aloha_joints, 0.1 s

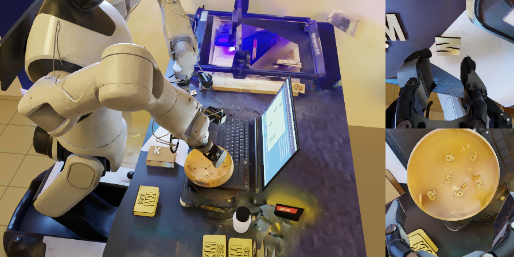R joints 47 -76 -64 -116 31 2 11, 371 -67 130, 20 36 -91, 87 -49 0, 119. L joints 170 21 -136 -124 -59 52 -7, 232 287 27, -3 -3 -100, 43 -90 1, 35. Camera 436 -860 1037, -10 70 -70, 99 13 -1
[2.973, 0.369, -2.374, -2.159, -1.033, 0.901, -0.115, 0.29, 0.829, -1.324, -1.122, -2.027, 0.544, 0.037, 0.198, 0.99]

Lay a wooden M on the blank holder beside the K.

[2.985, 0.385, -2.372, -2.148, -1.035, 0.893, -0.095, 0.29, 0.829, -1.324, -1.122, -2.027, 0.544, 0.037, 0.198, 1.00]
